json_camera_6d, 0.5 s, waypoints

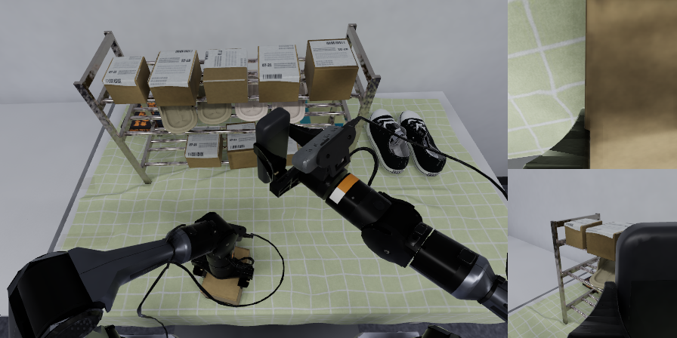R 35 -51 456, -68 -58 44, 73 -57 38, 62. L -73 272 676, -1 69 73, 97 18 -15, 83. Camera 749, -3 -58 -82
{"right": {"position": [0.035, -0.051, 0.456], "rotation": [-0.024, -0.584, -0.812, 0.730, -0.565, 0.385], "gripper": 0.062}, "left": {"position": [-0.073, 0.272, 0.676], "rotation": [0.236, -0.705, 0.669, 0.972, 0.180, -0.153], "gripper": 0.083}}

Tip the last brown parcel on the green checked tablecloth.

{"right": {"position": [0.035, -0.051, 0.456], "rotation": [-0.024, -0.584, -0.811, 0.730, -0.565, 0.385], "gripper": 0.021}, "left": {"position": [-0.073, 0.272, 0.676], "rotation": [0.236, -0.705, 0.669, 0.972, 0.180, -0.153], "gripper": 0.074}}
